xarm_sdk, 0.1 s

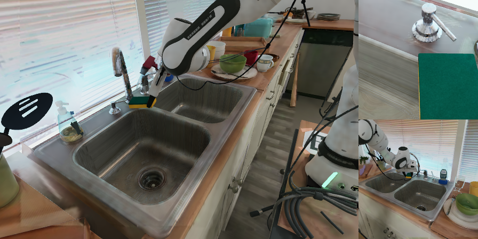R 684 130 48, 40 20 -90, 44 -90 -1, 51. Camera 199 654 445, 45 -68 -58, -85 -53 -3
arm.set_servo_cartesian([683.9, 129.8, 48.3, -179.4, -26.5, 25.6])
arm.set_gripper_position(643)

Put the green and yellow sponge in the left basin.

arm.set_servo_cartesian([678.9, 141.5, 52.5, -179.7, -24.4, 24.7])
arm.set_gripper_position(630)
